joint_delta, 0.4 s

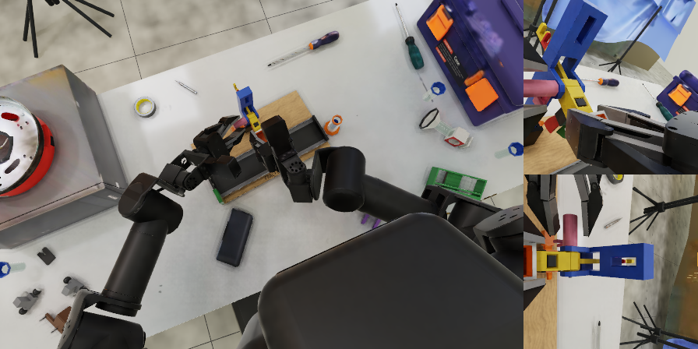R joints 0 -24 41 -121 -42 37 -51, 394 -41 152, 80 11 -58, 14 -99 0, 34. L joints -15 35 -43 -90 -22 -14 -19, 438 13 148, 48 -80 -35, -69 -10 -72, 32. Camera 158 49 893, 18 -7 -98, -36 -93 0

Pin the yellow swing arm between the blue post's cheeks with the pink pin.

R534484560594654275566466 L500500500500500500500501
